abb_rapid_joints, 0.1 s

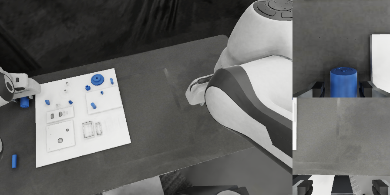R joints 1 -37 -1 -158 -1 119 46, 325 -249 316, -4 -1 -100, -1 -100 1, 78. L joints 18 54 -4 -87 5 141 61, 679 436 26, 2 1 -100, -5 -100 -1, 43. Camera 167 8 790, 41 -12 -90, -30 -95 -1
T_ROB_R: MoveAbsJ [0.7,-37.3,-0.5,-158.3,-0.8,118.8,46.0], vmax, fine, tool0;
T_ROB_R: g_MoveTo 77.6;
T_ROB_L: MoveAbsJ [18.5,53.5,-3.8,-86.6,4.7,141.2,60.5], vmax, fine, tool0;
T_ROB_L: g_MoveTo 43.3;

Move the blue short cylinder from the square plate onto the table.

T_ROB_R: g_MoveTo 77.7;
T_ROB_L: MoveAbsJ [18.0,44.9,-4.4,-93.3,4.3,138.6,59.5], vmax, fine, tool0;
T_ROB_L: g_MoveTo 43.0;
